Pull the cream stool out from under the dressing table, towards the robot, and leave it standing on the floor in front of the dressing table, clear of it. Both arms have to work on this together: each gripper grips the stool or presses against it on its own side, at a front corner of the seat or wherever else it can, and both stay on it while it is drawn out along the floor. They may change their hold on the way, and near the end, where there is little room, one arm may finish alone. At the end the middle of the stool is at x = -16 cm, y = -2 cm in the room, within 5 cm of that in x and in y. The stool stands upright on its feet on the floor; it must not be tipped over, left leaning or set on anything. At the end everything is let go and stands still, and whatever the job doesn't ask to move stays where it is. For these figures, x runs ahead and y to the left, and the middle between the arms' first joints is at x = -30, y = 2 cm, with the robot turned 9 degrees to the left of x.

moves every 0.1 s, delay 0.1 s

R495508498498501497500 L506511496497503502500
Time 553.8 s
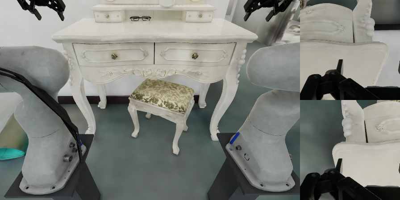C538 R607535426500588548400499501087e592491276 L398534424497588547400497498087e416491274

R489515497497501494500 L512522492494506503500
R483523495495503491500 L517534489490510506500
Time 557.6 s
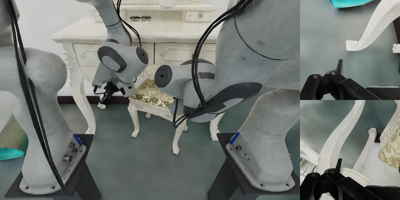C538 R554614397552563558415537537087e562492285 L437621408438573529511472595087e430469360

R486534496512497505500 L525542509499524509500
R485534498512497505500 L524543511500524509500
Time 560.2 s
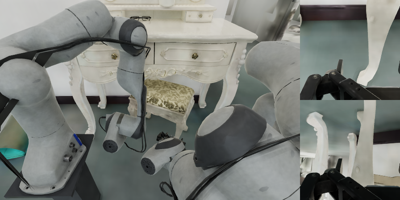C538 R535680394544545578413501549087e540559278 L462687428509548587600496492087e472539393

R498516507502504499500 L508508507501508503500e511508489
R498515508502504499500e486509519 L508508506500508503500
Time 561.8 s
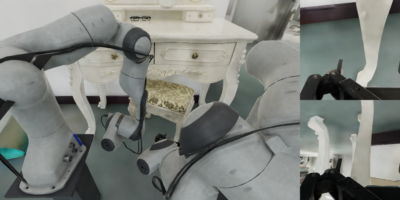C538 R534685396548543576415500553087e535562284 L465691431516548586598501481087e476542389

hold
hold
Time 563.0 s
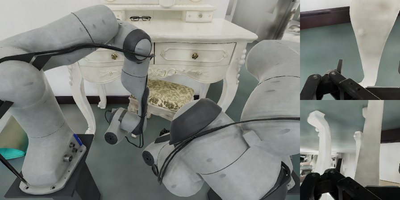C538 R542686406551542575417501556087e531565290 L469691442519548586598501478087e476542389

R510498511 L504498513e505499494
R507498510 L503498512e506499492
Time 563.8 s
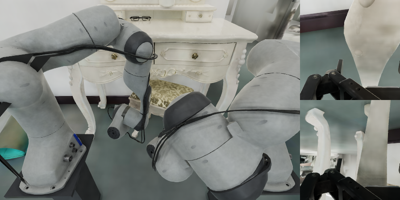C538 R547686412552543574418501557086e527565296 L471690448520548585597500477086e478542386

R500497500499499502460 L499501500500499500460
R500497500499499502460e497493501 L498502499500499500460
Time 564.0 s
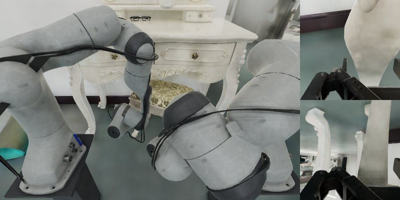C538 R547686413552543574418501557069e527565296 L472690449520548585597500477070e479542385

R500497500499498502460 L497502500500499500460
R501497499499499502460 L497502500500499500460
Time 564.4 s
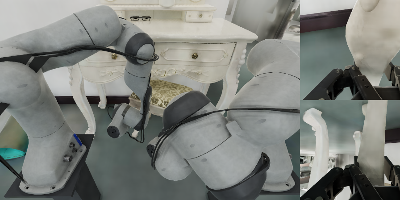C538 R546686413551543575417500556040e527565296 L471690449520548585597500477042e479542385

R505498498498500501460 L499502501501499500460
R505498498498501501460 L499502501501499500460
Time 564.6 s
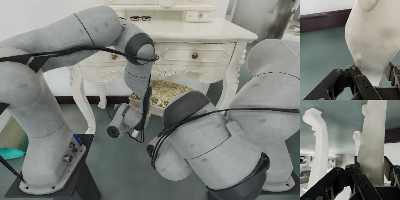C538 R546686413550543575417500556039e527565296 L471690449520548585597500477041e479542385

R505498498498501501461 L499502501501499500460
R505498498 L499502501
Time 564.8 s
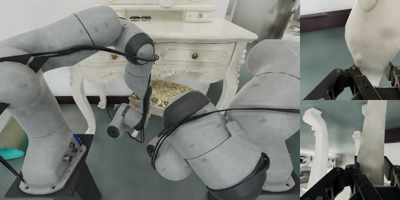C538 R546686413550543575417500556039e527565296 L471690449520548585597500477041e479542385

R505498498 L499502501
R505498498 L499502501
R505498498 L499502501
R505498498 L499502501
R505498498 L499502501
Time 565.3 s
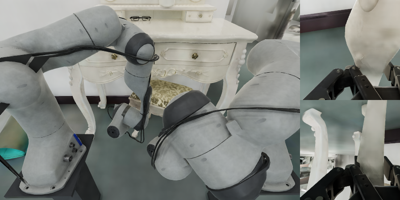C538 R546686413550543575417500555039e527565296 L471690449520548585597500477041e479542385

R505498498 L499502501
R505497498 L499502501
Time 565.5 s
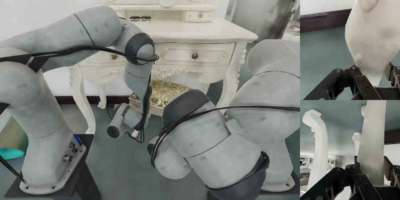C538 R545686413549544575417500555039e527564296 L471690449520548585597500477041e479542385

R505497498 L499502501
R505497498 L499502501
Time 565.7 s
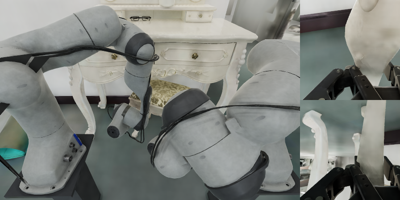C538 R545686413549545574417499555039e526564296 L471690449520548585597500477041e479542385

R505497498 L499502501
R505497498 L499502501
R505492498 L499494500
R505486497 L499486500
R505485493 L499485495
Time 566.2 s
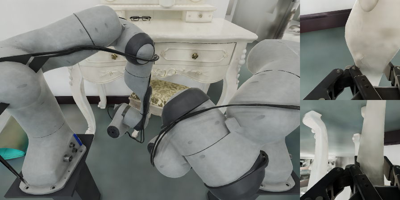C538 R545686413549545574417499556039e526564296 L471690449520548585597500477041e479542385

R505484489501500498490 L499484491
R505484482 L498484483501498499490e509486485
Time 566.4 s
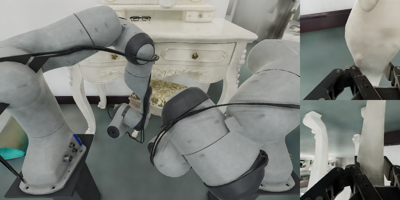C538 R546686413549546574417499556039e526563297 L471690448521548585597500476041e480542384

R504484475e506480482 L497484475e510486482
R502484465502499498490e510477475 L495484464501497499490
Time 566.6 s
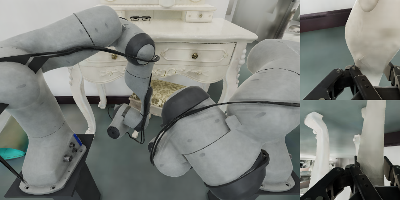C538 R546686411549547574417500556039e526562296 L472690447521549585597500476041e481542383

R501484457503498498490 L493484456501496499490
R499484450503498498490 L492484450501496499490
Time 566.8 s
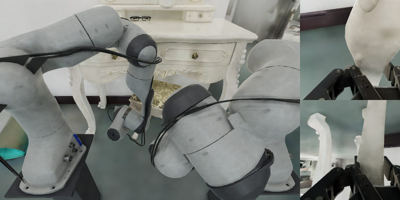C538 R547686407549547573417501555039e527560295 L472690443520549585597500477041e482542380

R498484446504498498490 L490484445501496499490
R497484454505498499490 L490484454501496499490
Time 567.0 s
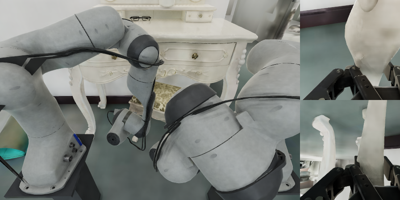C538 R547686401549548573416502555039e528558292 L473690436520548585597500477041e484542377

R496484455505499499490 L489484454501496499490
R496484455505499500490 L489484454500496499490
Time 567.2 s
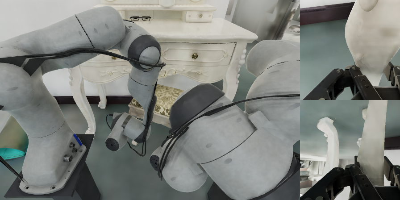C538 R548686393548548574415503553039e531555287 L473690428520548585597500478041e486542374

R496484462505499500490 L489484462501497499490
R496484460505499500490e529487465 L489484459501497500490
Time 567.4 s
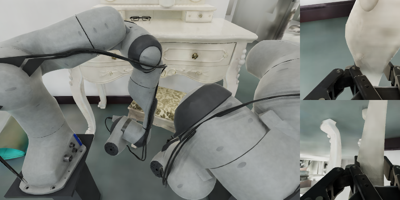C538 R548686389548548574415503553039e532553285 L473690423519549585598500478041e487542373

R496484457506500500490e533488463 L489484455501497500490
R497485463506500500490 L489484461501497500490
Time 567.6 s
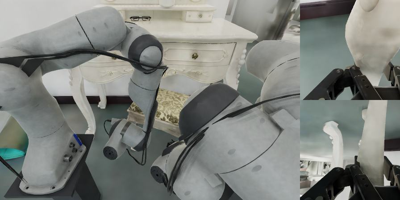C538 R547686383547548574415503553039e534552282 L472690418519549585598500478041e488542371

R498485460506499499490 L490484458502497499490
R498485458506499499490 L490484456502498499490
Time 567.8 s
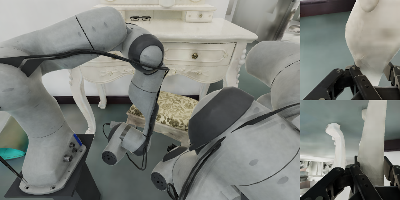C538 R547686378546548574414502552039e537551279 L472690411518550585598500479041e489542369

R500500500500500500490 L500500500500500500490
R500500500 L500500500500500500490
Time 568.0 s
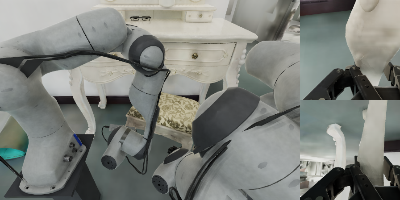C538 R548686375546549574414503551039e538550278 L472690408517549585598500480041e489542368

R501500508 L500500506
R500500508 L500499506
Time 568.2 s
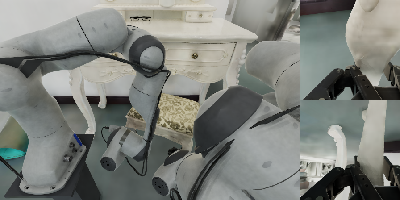C538 R548686374546549574414503551039e539549278 L472690407518549585598500480041e490542367

R500500508 L499499505
R501500508 L499499505
R500494507 L499492504
R500487507 L499485504
R500486503 L499484499
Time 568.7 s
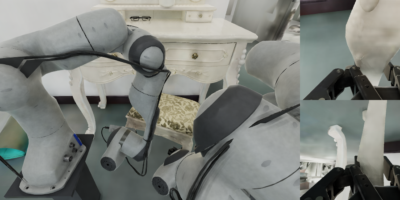C538 R548686374546549574414503551039e538549278 L472690407518549585598500480041e490542367

R500485498 L498482495
R500485490e516492484 L497482486
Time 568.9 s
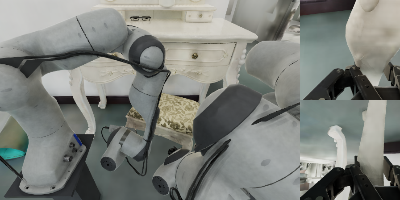C538 R548686374546550574414503551039e538549278 L472690407518549585598500480041e490542367

R499485482502499498490e522491479 L497483478
R499485469503499498490 L495482464
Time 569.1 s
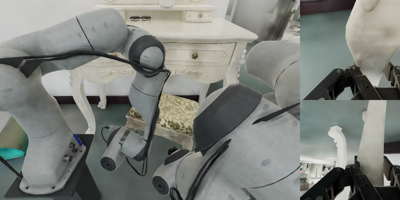C538 R548686374546550574414503551039e539548278 L472690406518549585598500480040e490542367

R499485459504498498490 L495482453501498500490
R500485453505498498490 L494482446
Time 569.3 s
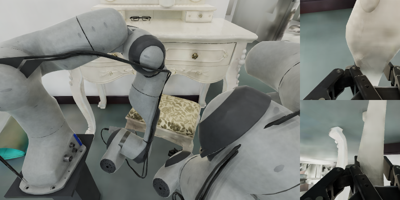C538 R548686370545551574414503551039e541548276 L472690403517550585598500481040e490542366

R499485451506498498490e545491466 L494482444
R499485460506499499490e543496469 L494482455
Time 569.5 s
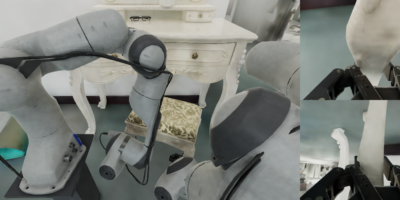C538 R548686364544551574413504549039e545546273 L472690395516551585598500482040e491543363

R499486463507499499490 L493482457503499500490
R501486466507498499490 L493482457503499499490
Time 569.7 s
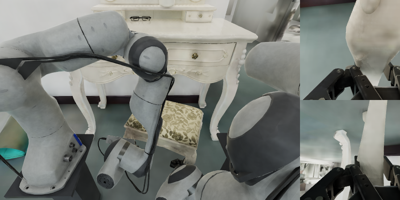C538 R548686357543551575413503548039e549545269 L472690387516551585598500482040e492544360

R501486473507499498490 L494482464504499499490
R503486471507499499490e543503476 L494482462504499499490
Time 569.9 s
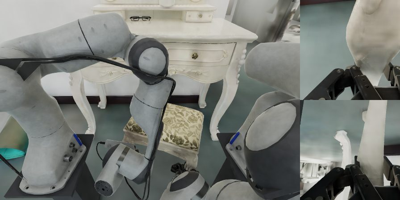C538 R549686352542550576412504546039e553545267 L472690381515551584598500482040e493545358

R504486469508499499490e548505476 L495482459504498499490
R505486473508499499490 L496482464504498499490
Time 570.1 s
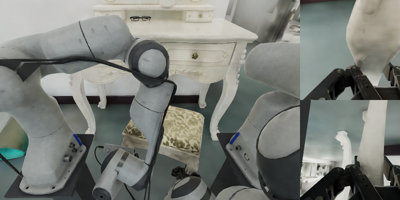C538 R549686347541550576411504546039e557544265 L471690375515551585598500482039e494546355

R506486475508498499490 L496483465504498499490
R506486481508499499490 L496482470504498499490
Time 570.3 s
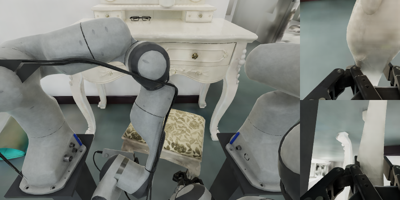C538 R549686342540550577410503544039e562544263 L472690369515551585599500483039e494547353

R505487485508499499490e542511484 L496483476505498499490
R505489488508500500490e541514485 L496485480505498500490
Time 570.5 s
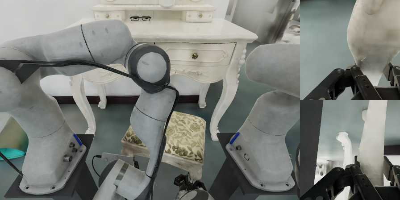C538 R550686339539549578410503542039e565544261 L472690364514551585599500484039e495548351

R505491491508500500490 L496487483504498500490
R505493494508500499490 L496488486504498500490
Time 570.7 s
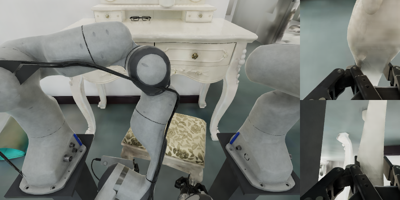C538 R550686336538549578409503542039e569545260 L472690361514551585599499484039e495549349

R504493497508500499490 L495489489504498500490e501500489
R503496498507501499490e529519492 L495492492503498500490e501501489
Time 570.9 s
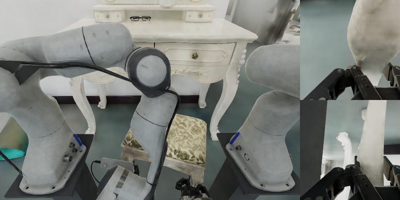C538 R551686335537548579409503541039e571546259 L472690360514550585599499485038e495550348

R503499498506501500490e529522493 L495495492503499500490
R503502498506501500490 L495498492
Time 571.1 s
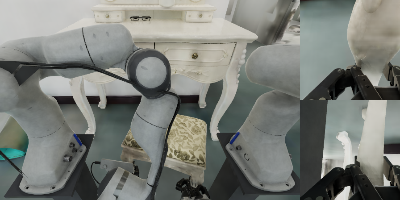C538 R551686335537548580409503541039e573546259 L472690359513549586599500485038e495550347

R503505498506501500490 L495501492
R503506497506501500490 L495502492
